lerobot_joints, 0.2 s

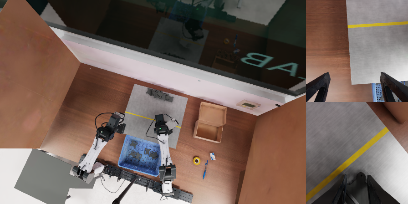R joints 24 120 106 -67 24 61, 427 -127 144, 30 -30 -91, -62 -78 5, 30. L joints -9 84 82 -64 -3 -6, 335 208 230, 40 -1 -92, -3 -100 0, 70. Camera 228 -86 1475, 25 10 -96, 31 -95 -1
{"right_j1.pos": 23.9, "right_j2.pos": 119.6, "right_j3.pos": 105.5, "right_j4.pos": -67.1, "right_j5.pos": 23.8, "right_j6.pos": 60.8, "right_grip.pos": 32, "left_j1.pos": -9.3, "left_j2.pos": 83.6, "left_j3.pos": 81.6, "left_j4.pos": -64.1, "left_j5.pos": -3.1, "left_j6.pos": -6.4, "left_grip.pos": 75}

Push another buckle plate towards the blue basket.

{"right_j1.pos": 30.7, "right_j2.pos": 115.2, "right_j3.pos": 101.8, "right_j4.pos": -68.9, "right_j5.pos": 22.5, "right_j6.pos": 68.4, "right_grip.pos": 31, "left_j1.pos": -9.3, "left_j2.pos": 83.6, "left_j3.pos": 81.6, "left_j4.pos": -64.1, "left_j5.pos": -3.1, "left_j6.pos": -6.4, "left_grip.pos": 75}
